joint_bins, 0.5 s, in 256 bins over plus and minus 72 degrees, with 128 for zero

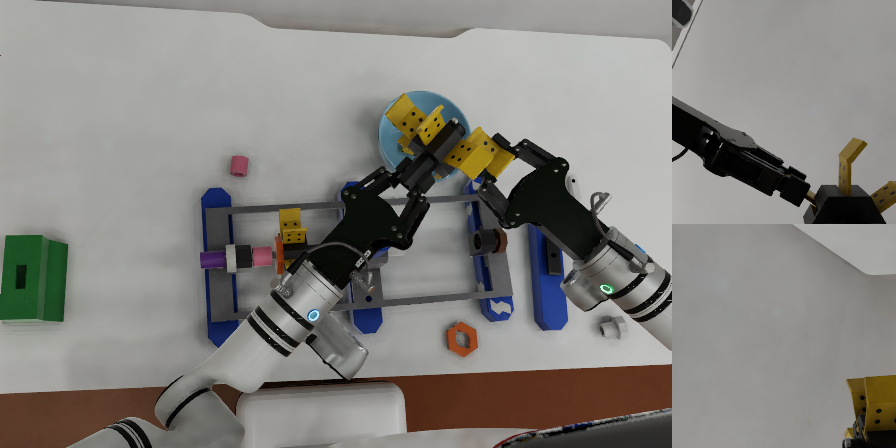R joints 5 75 31 107 53 31 -26, 349 -69 348, 69 72 -1, -70 67 -24, 30. L joints -9 -99 -19 -81 -48 -56 -10, 333 13 331, 70 -68 22, 68 54 -49, 22. Camera 153 197 892, 23 -17 -96, -5 -98 17

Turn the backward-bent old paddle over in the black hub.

131 124 128 125 128 131 133 104 128 128 128 128 128 128 128 0
